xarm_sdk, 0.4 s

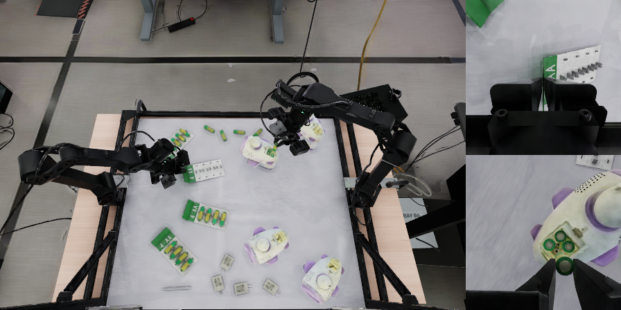R 151 -140 190, -17 32 -93, 88 47 0, 13. L 106 204 38, 15 -56 -82, 22 -79 58, 1. Camera -287 16 1031, 42 0 -91, 1 -100 1
right.set_servo_cartesian([150.7, -140.0, 189.6, -179.9, -21.4, 117.8])
right.set_gripper_position(136)
left.set_servo_cartesian([106.2, 204.1, 37.6, 144.8, 0.3, 15.4])
left.set_gripper_position(15)

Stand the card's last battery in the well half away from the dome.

right.set_servo_cartesian([150.3, -140.1, 189.6, -179.9, -21.4, 117.9])
right.set_gripper_position(0)
left.set_servo_cartesian([106.0, 204.2, 29.2, 145.5, 0.0, 15.3])
left.set_gripper_position(0)
